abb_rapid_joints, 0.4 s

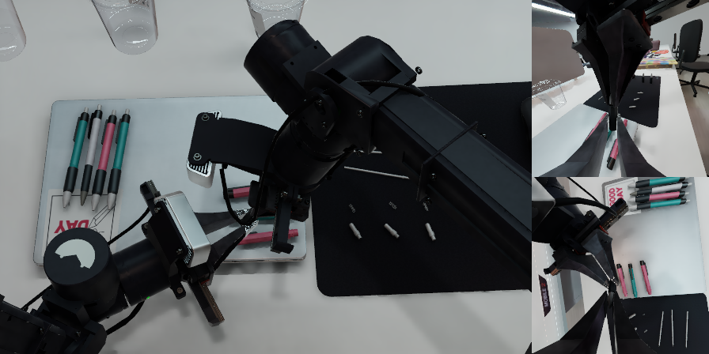R joints 39 117 111 -70 -19 -40, 315 22 134, -6 40 -92, 98 -13 -12, 9. L joints -26 104 23 76 35 13, 309 42 102, 47 -88 -7, -88 -46 -13, 12. Camera -3 4 849, 44 1 -90, -1 -100 -2
T_ROB_R: MoveAbsJ [38.5,116.6,111.0,-69.6,-18.7,-40.1], vmax, fine, tool0;
T_ROB_R: g_MoveTo 9.3;
T_ROB_L: MoveAbsJ [-26.4,103.7,22.9,76.5,35.5,12.5], vmax, fine, tool0;
T_ROB_L: g_MoveTo 11.7;

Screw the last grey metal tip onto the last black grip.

T_ROB_R: MoveAbsJ [38.4,117.2,110.3,-69.2,-19.5,15.4], vmax, fine, tool0;
T_ROB_R: g_MoveTo 0.0;
T_ROB_L: MoveAbsJ [-26.2,104.0,22.9,77.5,36.0,12.6], vmax, fine, tool0;
T_ROB_L: g_MoveTo 0.0;
